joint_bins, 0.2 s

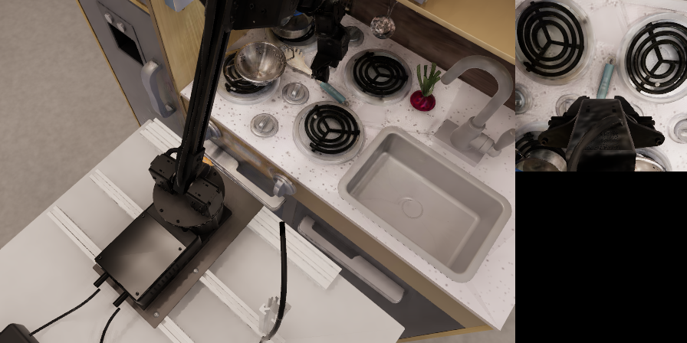R joints 7 28 12 -13 46 95, 360 13 39, 7 -17 -98, -98 -17 -4, 33. Camera -101 -211 660, 32 27 -91, 65 -76 0

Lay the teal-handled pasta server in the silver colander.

124 132 124 133 132 147 147
